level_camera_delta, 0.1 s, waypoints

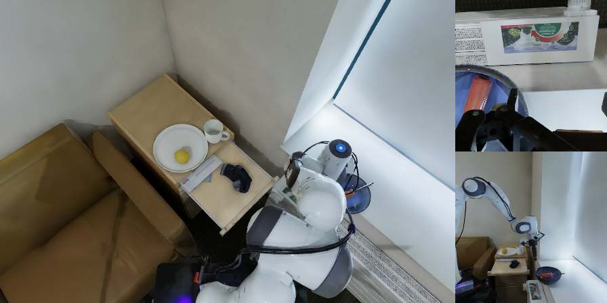R 390 1130 431, 9 99 9, -64 -1 77, 89. Camera 1290, 2 90 44, 100 -2 0

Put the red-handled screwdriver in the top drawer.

R617479462501521497501
